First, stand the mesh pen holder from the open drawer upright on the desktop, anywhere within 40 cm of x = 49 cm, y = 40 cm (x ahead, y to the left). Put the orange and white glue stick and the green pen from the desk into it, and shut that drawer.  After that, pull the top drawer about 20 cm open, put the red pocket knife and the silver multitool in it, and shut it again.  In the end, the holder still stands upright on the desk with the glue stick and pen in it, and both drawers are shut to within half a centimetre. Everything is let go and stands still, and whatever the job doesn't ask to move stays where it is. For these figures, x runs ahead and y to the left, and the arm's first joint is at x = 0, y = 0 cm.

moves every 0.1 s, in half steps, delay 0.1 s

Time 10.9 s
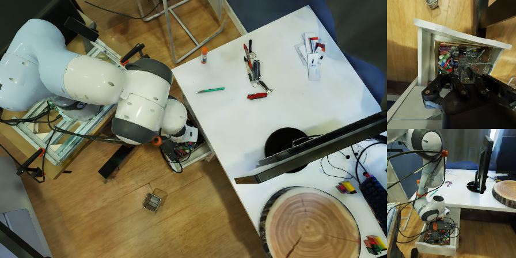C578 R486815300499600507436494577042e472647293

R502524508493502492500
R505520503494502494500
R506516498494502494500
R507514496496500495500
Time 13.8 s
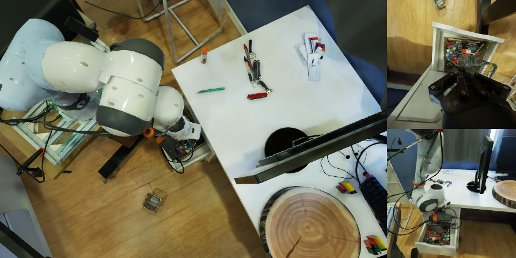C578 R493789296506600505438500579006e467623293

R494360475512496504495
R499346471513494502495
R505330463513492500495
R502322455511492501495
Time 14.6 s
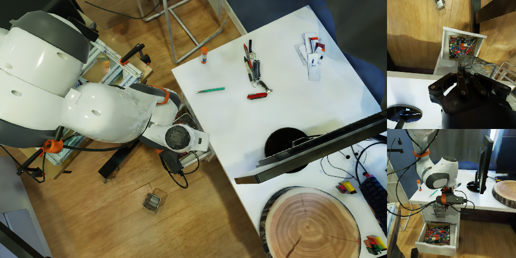C578 R500747285507598516440492579006e437589285

R551374475504492501495
R568406488504492501495
R579430497504492501495
R564454502506494500495
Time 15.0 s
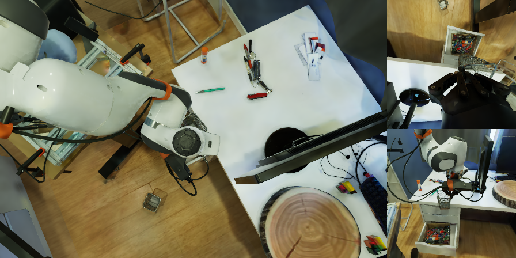C578 R509731282507598517438491578006e429582288

R571472506507496502495
R582484511505498503495
R598492516
R583498511
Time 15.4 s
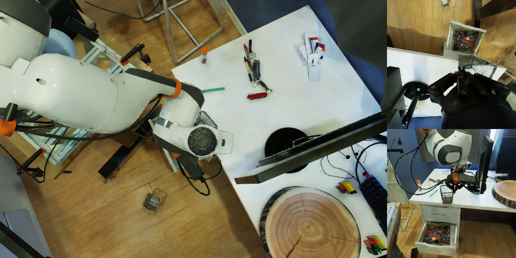C578 R519727284508598518438491577006e431583288

R585504508
R587508503
R595508502
R578508500
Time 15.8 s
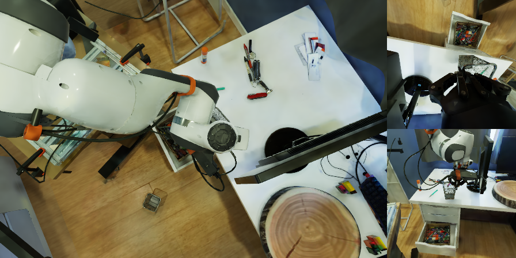C578 R530728287508598519438490577006e437588287

R569518499
R557528494
R550532492
R544530492
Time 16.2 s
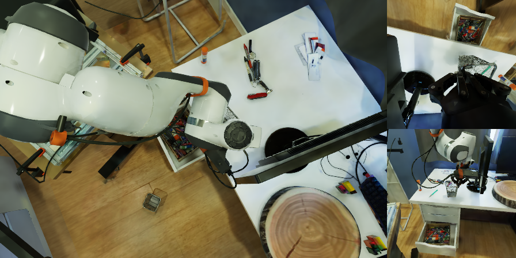C578 R539731288508598519438490577006e443593286

R533528491
R522524489
R515520487
R510518486
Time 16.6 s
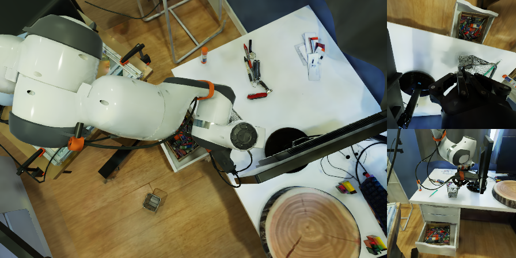C578 R541736289507598520438489577006e447597284

R510516486
R510516486
R513514487
R513508487
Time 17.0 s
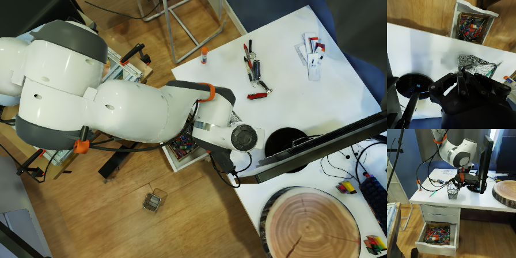C578 R541738289506598520438488577006e448599284

R511508488
R509508489
R508508487
R508508487
R508508487
R507508489
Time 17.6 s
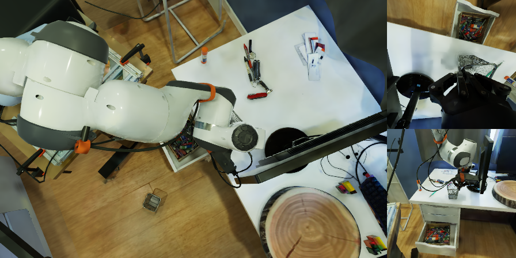C578 R542738288507598520437489577006e448599284

R504508492
R501508496
R497508499
R496508499
